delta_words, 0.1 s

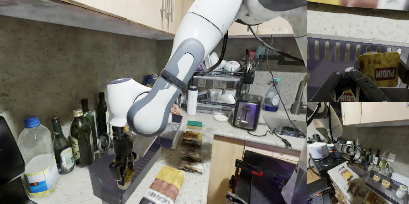R -94 429 465, 1 100 0, -37 1 -93, 60. Camera 487, 0 31 95, 100 -1 0

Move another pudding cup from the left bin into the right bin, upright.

R right 7 up 78 tipright 1 close 40
